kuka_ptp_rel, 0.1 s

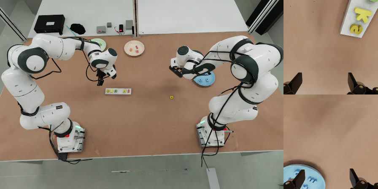R joints -15 1 40 -147 -36 147 -73, 426 -373 118, 18 -25 -95, 77 64 -2, 89. L joints 16 23 -55 -130 41 111 14, 381 337 100, -8 49 -87, -99 -16 0, 89. Camera -311 2 1197, 45 -2 -89, -4 -100 0

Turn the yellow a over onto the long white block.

R: PTP_REL {A1 0.28, A2 -0.17, A3 0.76, A4 -1.02, A5 -3.08, A6 0.76, A7 2.06}
L: PTP_REL {A1 2.73, A2 -2.27, A3 -0.61, A4 -0.91, A5 -2.31, A6 2.00, A7 2.34}
L: GRIP(88.7)
